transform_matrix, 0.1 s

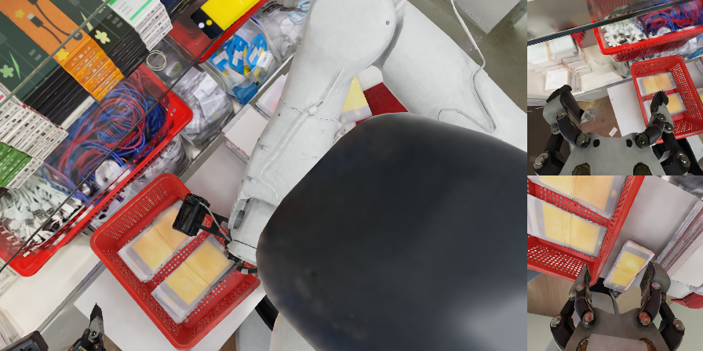R 261 19 107, 22 8 -97, 34 -94 0, 92. L 359 334 224, 79 -25 -56, -29 -96 1, 120. Camera 169 49 1100, 13 -14 -98, -74 -67 0
right matrix: 0.914 0.338 0.223 0.261 0.327 -0.941 0.082 0.019 0.238 -0.002 -0.971 0.107; gripper: 0.092
left matrix: 0.542 -0.294 0.787 0.359 -0.159 -0.956 -0.247 0.334 0.825 0.009 -0.565 0.224; gripper: 0.120

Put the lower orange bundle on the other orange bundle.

right matrix: 0.951 0.196 0.238 0.246 0.190 -0.981 0.045 0.000 0.242 0.002 -0.970 0.107
